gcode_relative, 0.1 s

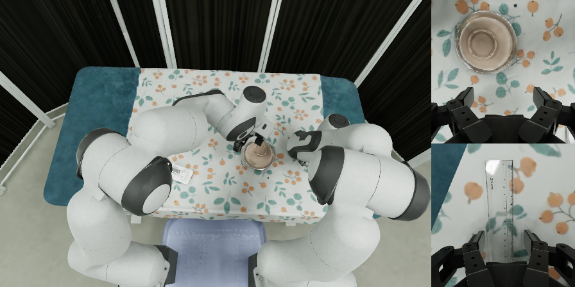R 452 -388 29, -1 0 -100, -53 85 1, 53. L 467 -101 140, 0 0 -100, -87 50 0, 82. Camera -21 -13 1144, 43 2 -90, 6 -100 0

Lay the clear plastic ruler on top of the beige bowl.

T1 G91 G1 X-0.1 Y0.0 Z-0.4
T2 G91 G1 X-2.3 Y11.1 Z2.6 A0.1 B-0.1 C0.0 S81.9
